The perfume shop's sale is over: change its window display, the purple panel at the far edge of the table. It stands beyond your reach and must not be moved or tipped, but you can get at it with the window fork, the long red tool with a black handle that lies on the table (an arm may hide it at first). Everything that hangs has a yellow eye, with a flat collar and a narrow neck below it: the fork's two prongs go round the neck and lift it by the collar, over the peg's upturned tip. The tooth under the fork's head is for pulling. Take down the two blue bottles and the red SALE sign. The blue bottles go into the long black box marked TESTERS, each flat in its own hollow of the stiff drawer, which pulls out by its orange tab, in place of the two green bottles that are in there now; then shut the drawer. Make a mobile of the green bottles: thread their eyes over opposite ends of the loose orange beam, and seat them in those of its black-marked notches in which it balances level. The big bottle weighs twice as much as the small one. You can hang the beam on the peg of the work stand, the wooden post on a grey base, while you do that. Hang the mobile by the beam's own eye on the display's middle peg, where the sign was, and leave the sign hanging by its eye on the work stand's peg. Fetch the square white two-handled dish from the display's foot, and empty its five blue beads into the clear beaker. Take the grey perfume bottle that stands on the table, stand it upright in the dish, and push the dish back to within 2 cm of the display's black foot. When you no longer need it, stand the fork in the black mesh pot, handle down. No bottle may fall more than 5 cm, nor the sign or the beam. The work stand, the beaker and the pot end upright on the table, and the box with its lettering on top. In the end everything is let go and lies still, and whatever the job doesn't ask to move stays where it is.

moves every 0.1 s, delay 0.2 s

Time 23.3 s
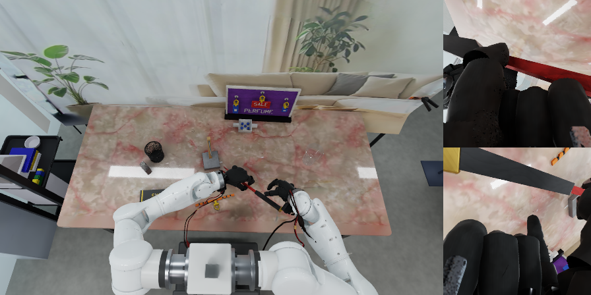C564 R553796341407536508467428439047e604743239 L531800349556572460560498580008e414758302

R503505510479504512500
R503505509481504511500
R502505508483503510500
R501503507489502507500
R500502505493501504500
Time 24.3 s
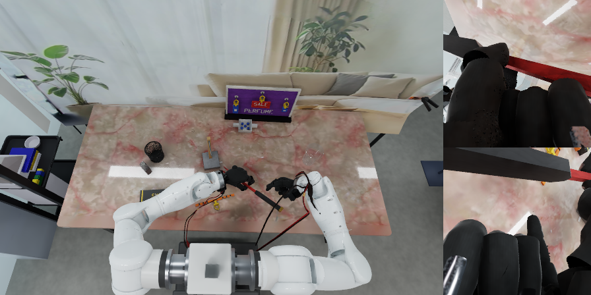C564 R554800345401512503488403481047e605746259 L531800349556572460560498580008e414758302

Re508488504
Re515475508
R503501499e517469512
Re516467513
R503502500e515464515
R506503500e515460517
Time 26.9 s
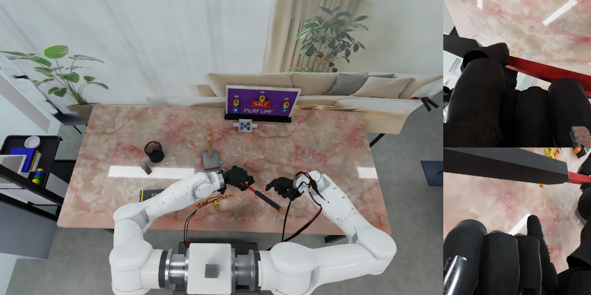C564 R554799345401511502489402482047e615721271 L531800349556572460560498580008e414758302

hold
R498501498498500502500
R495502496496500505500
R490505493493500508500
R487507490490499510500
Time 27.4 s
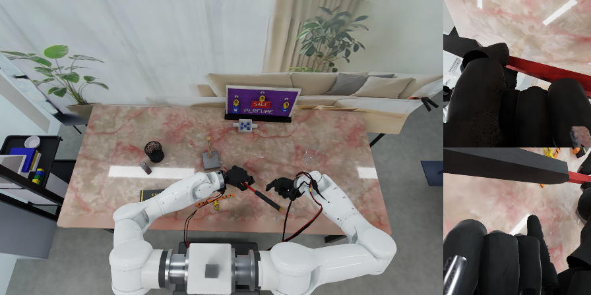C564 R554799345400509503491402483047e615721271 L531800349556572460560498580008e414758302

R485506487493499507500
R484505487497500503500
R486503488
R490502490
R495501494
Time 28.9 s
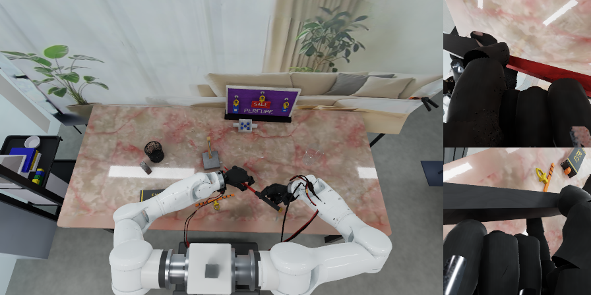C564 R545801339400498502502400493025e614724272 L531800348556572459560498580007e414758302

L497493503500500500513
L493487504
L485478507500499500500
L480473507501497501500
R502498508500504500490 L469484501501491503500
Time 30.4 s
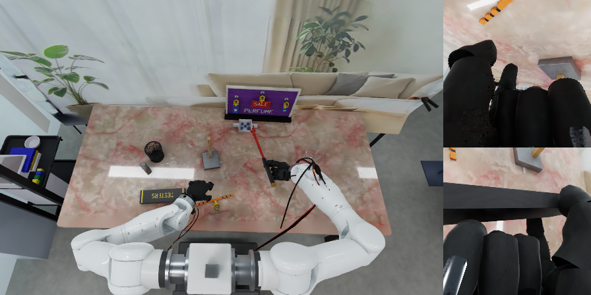C564 R552792377424499565500400498025e610728278 L484806342554584500497502600023e384751275

R497484541501509501490 L471525486499488504500
R501493530501505500490 L480517490499492503500
R501495520 L487512493499495502500
R502497510 L494505497
R501498504 L498503498
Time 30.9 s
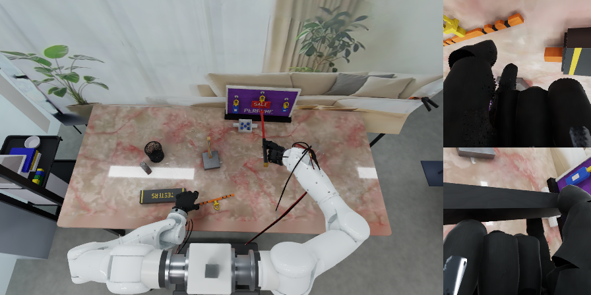C564 R551785397441499581500400499025e604734288 L469817337546588510474502597023e383751266

hold
hold
R501499501
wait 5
R500499503
R499498506
R498498510
R499499513
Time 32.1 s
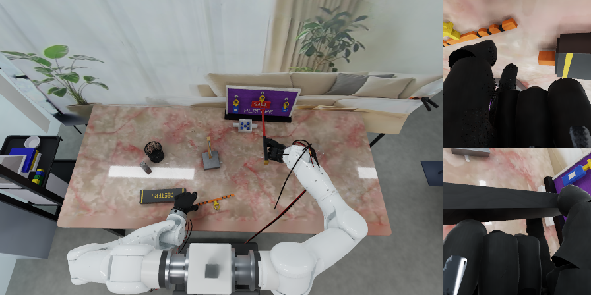C564 R552785399441499581499400498025e603734290 L468818336546588511473502596023e383752265

R499500515
R499500516
R499500514
R500500512
R500500506
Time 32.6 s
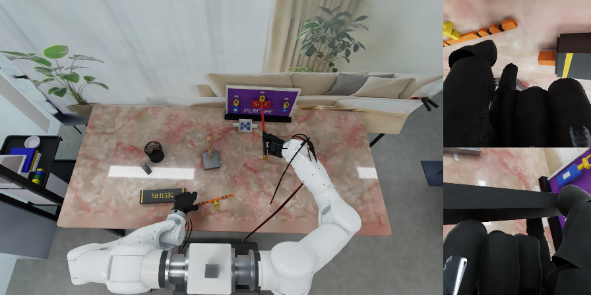C564 R551784406441499581499400498025e599735295 L468818336546588511473502596023e383752265

R500500502
hold
hold
hold
hold
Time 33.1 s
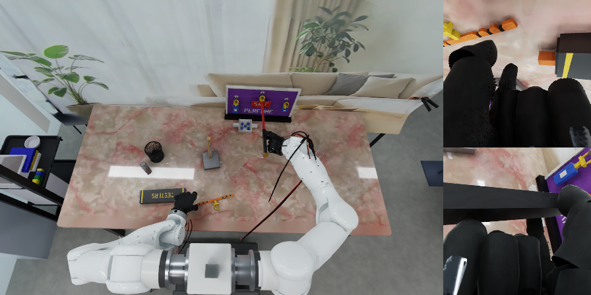C564 R552784408441499581499400498025e598735297 L468818336546588511473502596023e383752265

R499497500
R499493500
R499490500
R501488500
R501489500
R501490501
R501494501
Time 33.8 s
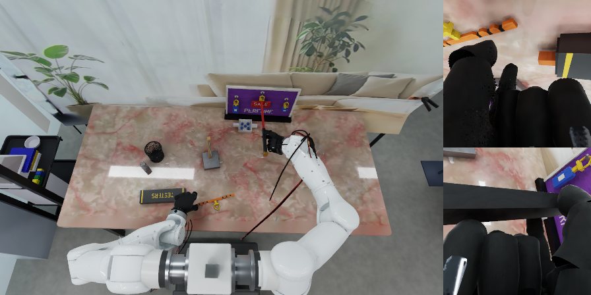C564 R551781408441499581499400499025e598734297 L468818336546588511473502596023e383752265

R501497500
R501499497
R501499493
R501500485e512493489
R500501478e515491485
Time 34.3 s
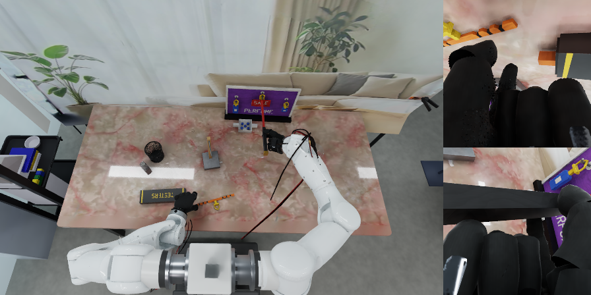C564 R551779408441499581499400498025e599733296 L468818336546588511473502596023e383752265

R498502471
R495502466500498500490
R488504455499496500490
R483504448500495500490
R478505440500493500490
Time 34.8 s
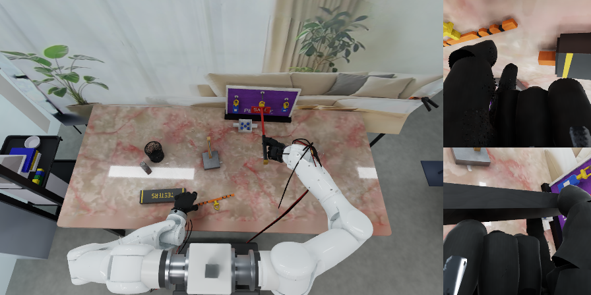C564 R549779395440498580500400498025e606730287 L468818336546588511473502596023e383752265

R477506435499493500490
R476505434499493501490
R476505434499492500490
R476505434499492500490
R476505433499493501490
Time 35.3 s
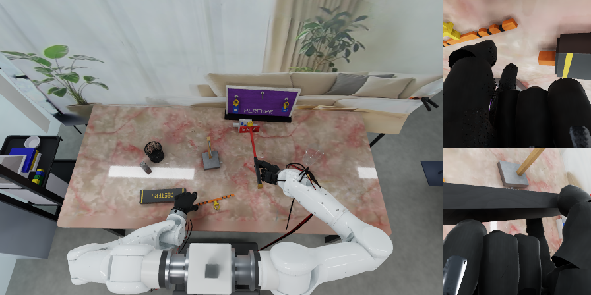C564 R538780366432497573500400497025e614722272 L468818336546588511473502596023e383752265

R472505436499493501490
R468505440499492500490
R461504451499492501490
R456504460499493501490
R459503470499494501490
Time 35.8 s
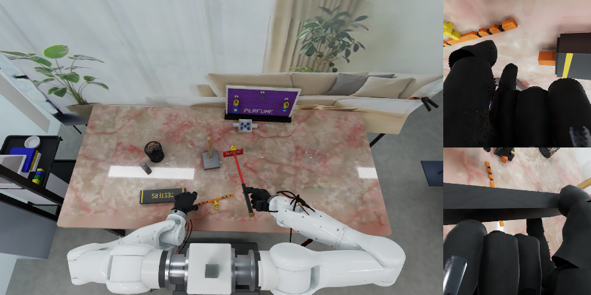C564 R524782336423497564501400496025e616717264 L468818336546588511473502596023e383752265

R465502477499495502490
R477501486499496501490
R485500490
R494500495
R497500497
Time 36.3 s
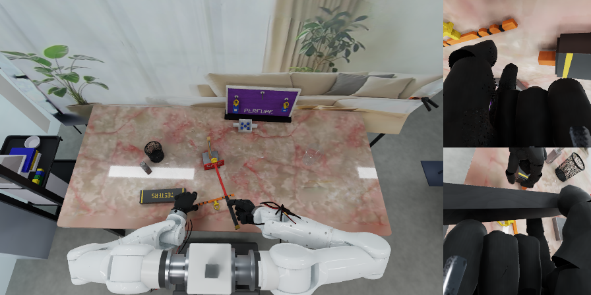C564 R507783325418497557502400497025e614726269 L468818336546588511473502596023e383752265

hold
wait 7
R499500503
R498500507
R498500513
R499500518
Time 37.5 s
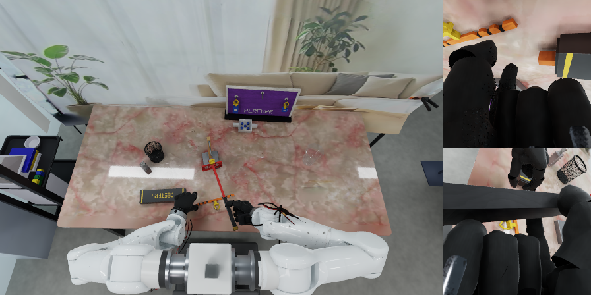C564 R506783324417497556502400498025e613728270 L468818336546588511473502596023e383752265

R498499522
R497499524
R497498525
R498499525
R498499524
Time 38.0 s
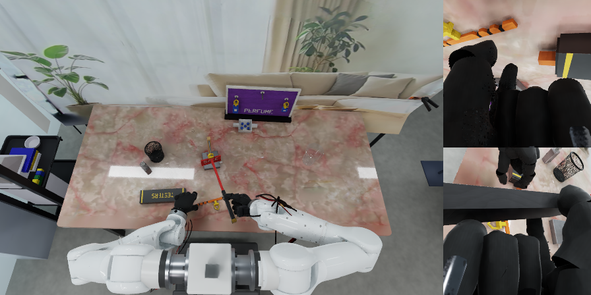C564 R504783333417497556502400498025e611731274 L468818336546588511473502596023e383752265

R497499523
R498498517
R499498512
R500499506
R500498503
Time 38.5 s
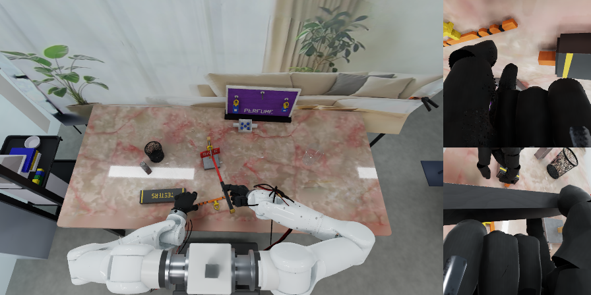C564 R503783342417497556502400498025e608734279 L468818336546588511473502596023e383752265

R501502502
R501505502
R501508501
R500510500
R500509501
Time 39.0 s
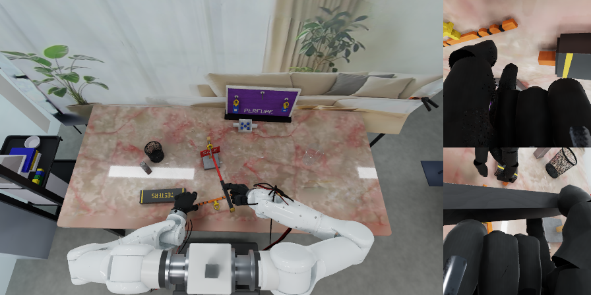C564 R503784343417496556502400497025e607735279 L468818336546588511473502596023e383752265

R501508501
R501505500
R501502500
hold
hold
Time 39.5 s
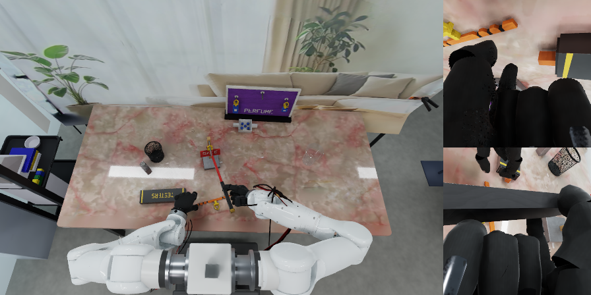C564 R503788343418497556502400497025e607736279 L468818336546588511473502596023e383752265

R502501496 L501508500
R505501491 L503515500
R507501484 L504520499
R508501480 L504521500499499501500
R509502480 L503518500
R510502482 L502512500
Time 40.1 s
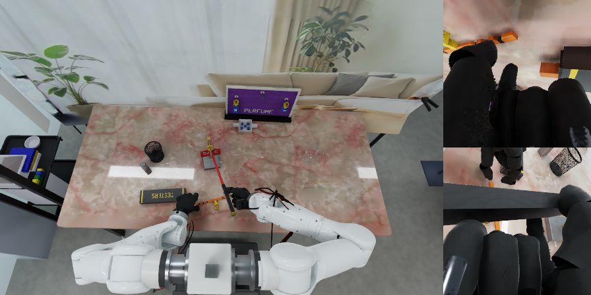C564 R505788339418496557502400497025e609734276 L470824336546588511473502596023e385754265

R526504491498503499490 L501509501
R541506498497506499490 L501508500
R548509511496508498490 L501505500
R546511520495508498490 L501502500
R532513541496508498490
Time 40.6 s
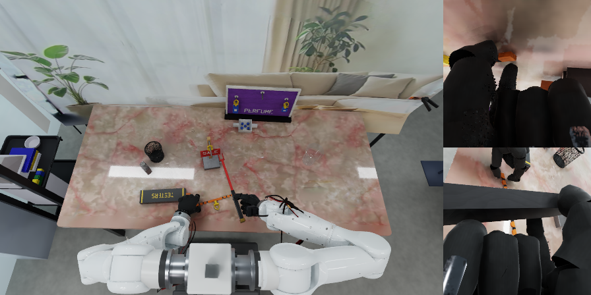C564 R517790334421498561502400500025e614726270 L471829336545589511472502596023e388758265

R518514557497508498490 Le501502494
R507512566498508499490 L500501499500500500478e501502494
R505513568497509499490 L499501499500500500478
R504513569497509499490 L495503500
R505513569497508499490 L495502500
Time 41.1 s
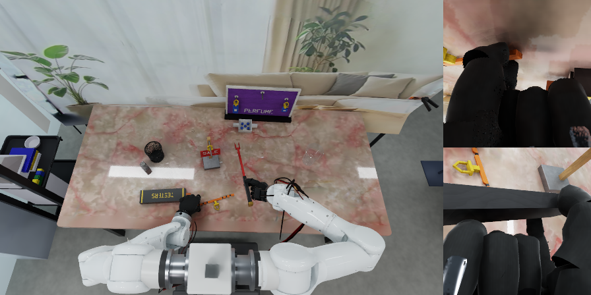C564 R528798356430506571500400509025e610730276 L472829336546588511473502596007e389758264

R505513568497508499490 L495502500
R506512567497509499490 L496502500
R505510557497507500490 L496502500
R505508548498506500490 L496502500
R504505533499505499490 L496502500
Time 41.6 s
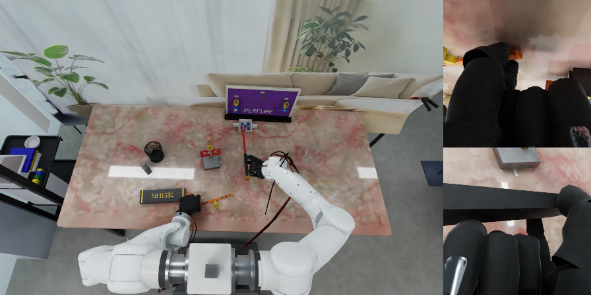C564 R530806388440512579501401516025e596741294 L472829336546588511473502596006e389758264

R503502521499503499490 L497502500
R502501510 L497502500
R502499504 L497502500
R501499501 L497502500
R501498501 L497502500
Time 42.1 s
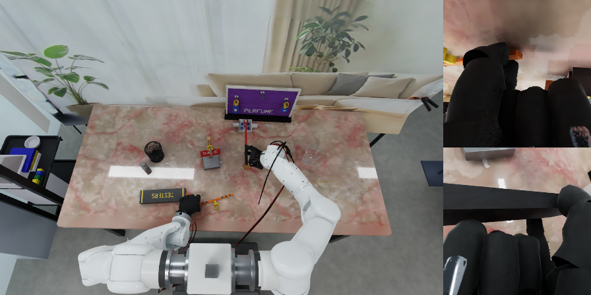C564 R531808400445515582501402518025e587743302 L472829336546588511473502596006e389758264

R501498501 L497502500
R501498501 L497502500
L497502500
L497502500
L497502500
L497502500
L497502500499499501516
L497502500499499501516
L496499499495499499508
L499495497491499497500
L499495498490499496500
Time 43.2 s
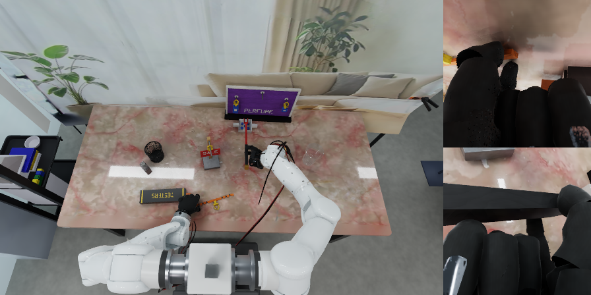C564 R531808400444515582501402518025e588742302 L471829337545589511472503596015e388758264

L499497500491499496500
L500500501496500498500
L500504501
L501504500
L500503499
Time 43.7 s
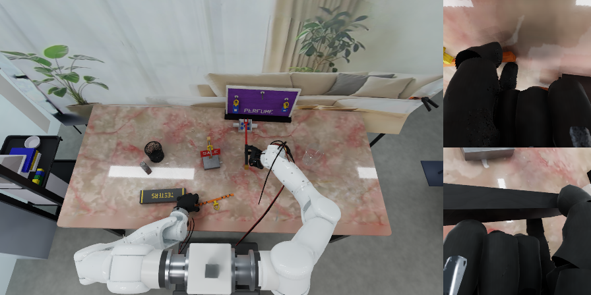C564 R531808400445515582501402518025e588742302 L470829336549587499471517594016e386756265

L500503499
L500503499
L500503499499500500482
L500503499499500500482
L500502498
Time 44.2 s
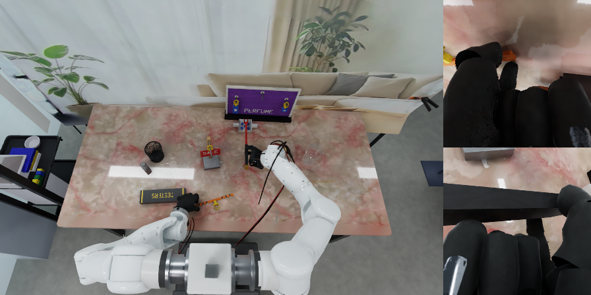C564 R531808400445515582501402518025e588742302 L470829336549587500471517594012e387756265

L500502498
L500502498
L500502498
L500502498
L500502498
L500502498
L500502498
L500502498
L500502498
R500505501 L500498498
R500510501499499501490 L500493498
R500514500 L501486499
R500516500 L503481500
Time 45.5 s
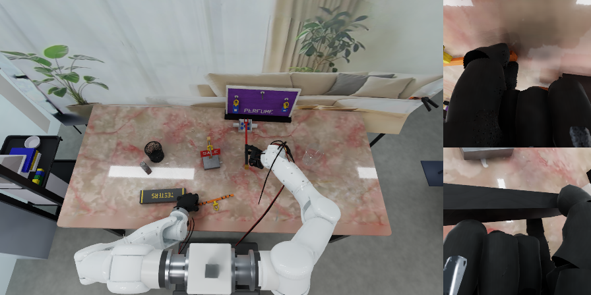C564 R532808400444514582501402518025e587743302 L469829336549587499470517594007e386756265

R500514499 L503483502
R499513498 L502487501
R500508498 L502491501
R499505498 L502495501
R499503499 L502497501
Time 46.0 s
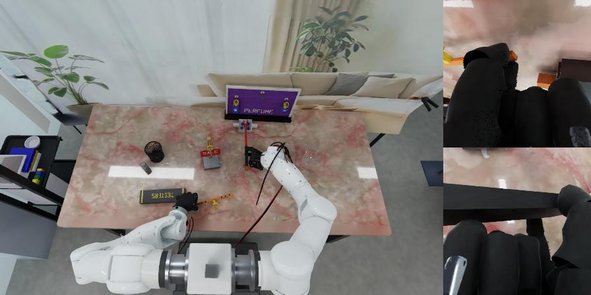C564 R532814401444514581502402519025e585744303 L469823335549587499470518594007e384754266

R499502499 L502497501
R499502499 L502497501
R499502499 L502497501
R499502499 L501498501
hold
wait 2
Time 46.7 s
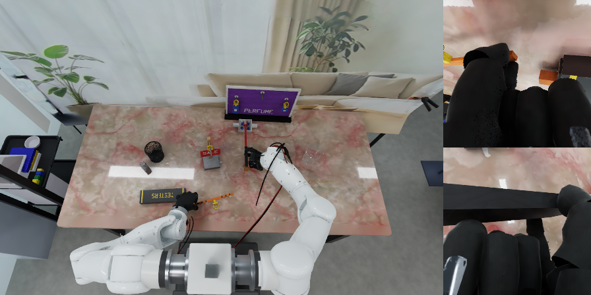C564 R532814401444515581502402519025e585744303 L470822336549587499471518594007e384753266

hold
Le496494513
Le494487526
Le494484533
Le495482535
L496500503e497480537
L493499505
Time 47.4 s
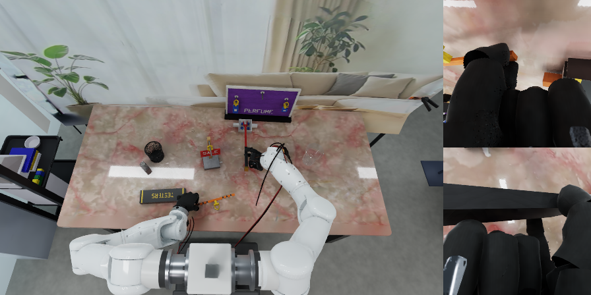C564 R532814401444515581502402519025e585744303 L471822335551586498472519594007e383750273

L491500505
L492501502
L495501501
L497502499
L498502498
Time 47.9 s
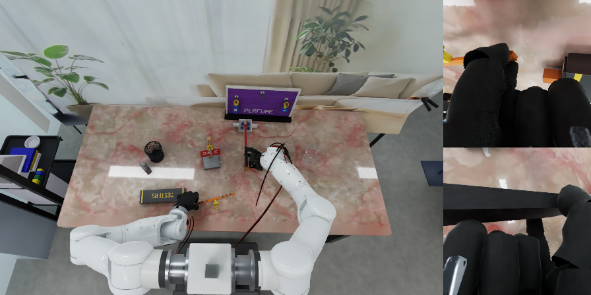C564 R532814401444515581502402519025e585744303 L471822336550587499471517594007e382746280

L499502498
hold
hold
hold
hold
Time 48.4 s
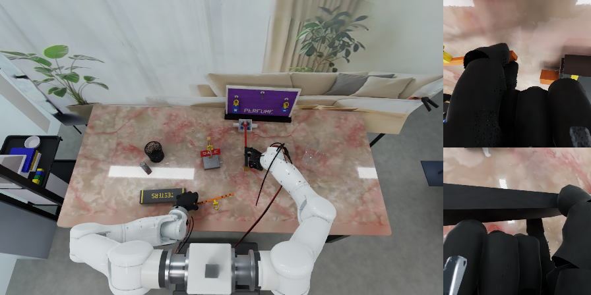C564 R532815401444515581502402519025e585744303 L470822336549587499471517594007e382745282

R499501496500501501490 L499493503495500498496
R498501492501502501490 L499486507491500497496
R498501484 L498470518485499494496
R498501479 L499460522478499492496
R498501473 L497451530478499492496
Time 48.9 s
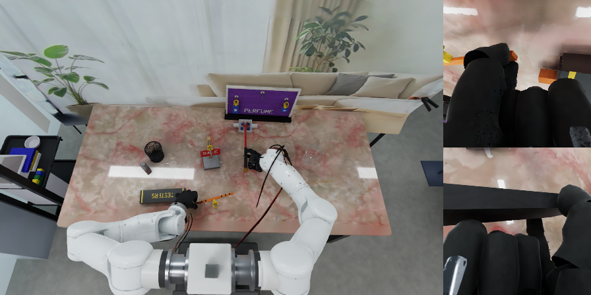C564 R531815398445514582503402518025e586745301 L469820336552585488471530591007e381742284

R499500470 L498451532478498491496
R499500468 L496455536477498491496
R499500468 L495459539477498492497
R498500467 L496464544477498492497
R498500467 L496469548477498492497
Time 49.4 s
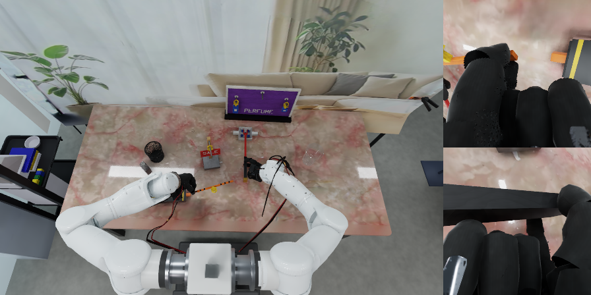C564 R530815385445513583503402518025e594745293 L469800347563562453477573565007e380730293

R498500467 L496475546479497493497
R499501467 L496481542481497494497
R499501467 L497488529487499496497
R499501467 L498493520493499497497
R498501466 L499497509496499499497
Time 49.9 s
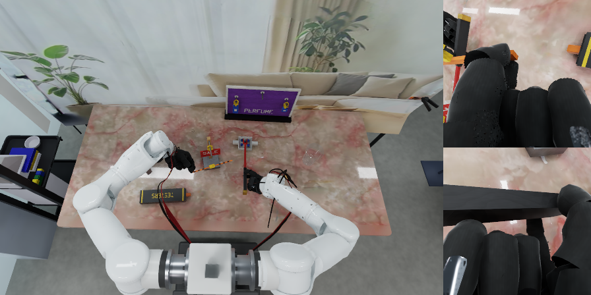C564 R529815369445513583503402517024e601743284 L468787366570530436487594530007e392726310

R498502466 L500500503
R499501466
R499501467
R499501467
R498501466
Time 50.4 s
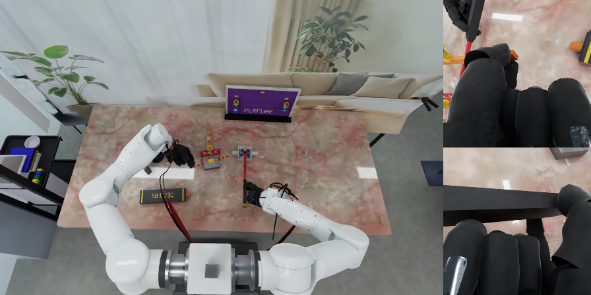C564 R528815354445513583503402517024e606740276 L467786370572526435487596525007e396725314

R499501466
R499501466
R499501474
R499501481
R500501491
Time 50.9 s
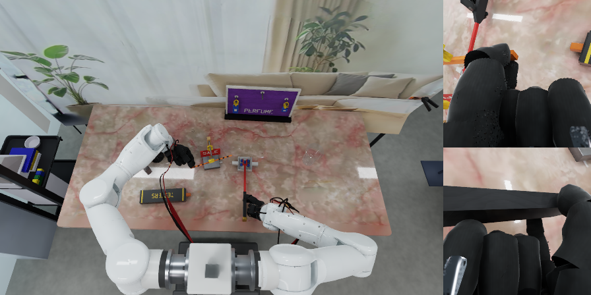C564 R527815338445513583503402517024e610736270 L467786370571526435488596525006e396725314

R500501496
hold
hold
R501492500 L501501505
R501484501 L501502509
R503478503501500499490 L499501512500499499497
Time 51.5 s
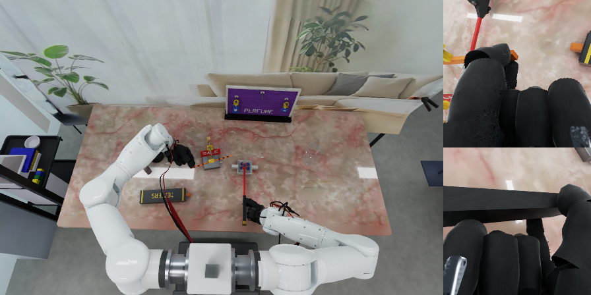C564 R527815335445514582503402518024e611735269 L467786370571526435488596525006e397725314

R504476504503499498490 L498500514
R517485501508493491490 L497500514499499500497
R529494499512488485490 L498500513
R537501495513486482490 L498500511
R538501494514485482490 L498500510
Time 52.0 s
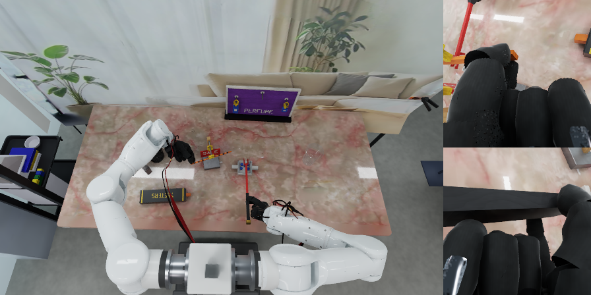C564 R532807335441513579493401510024e613728267 L467786375572525435488596524006e402725318

R540502492514485481490 L498500506
R541503492514486481490 L499500503
R541505493514486481490 L500502500
R541506493513486480490 L500504500499500499497
R542507492513486480490 L500506500
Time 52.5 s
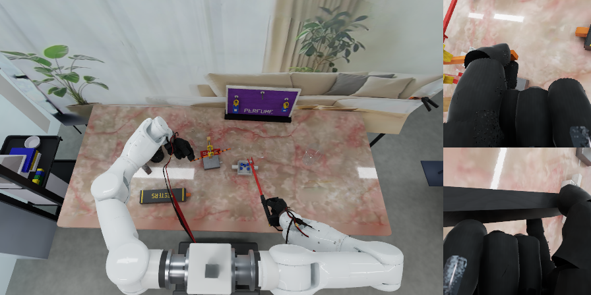C564 R551807333425516564461411476024e617716261 L466787379572525435488596523006e405725320

R542508493514486481490 L500506500
R543511492514486481490 L500503500
R543511493514486481490 L500501500
R543512493514487480490 L501500500499500500522
R544512493514487480490 L501500500499500500522
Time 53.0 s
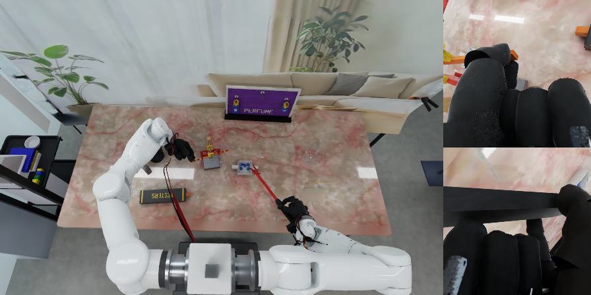C564 R570810330417529547446440441024e618710257 L466789378572523435489597522006e406726320

R543514493514486481490 L500500500500500500512
R543514494514486480490
R541514494514487481490
R540514495513487482490
R531516496510491486490
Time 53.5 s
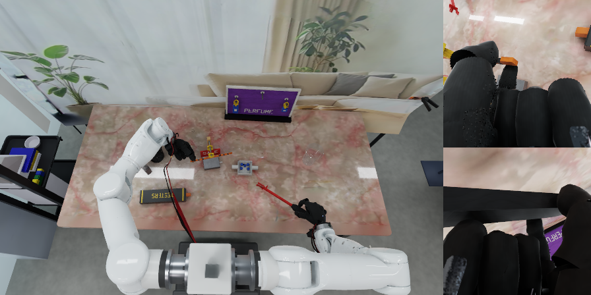C564 R591815327419548535451479415024e617712258 L467789378572523435489597522021e406726320

R524516497507494490490
R511518498503496495490
R506519500
R501516500
R501514500
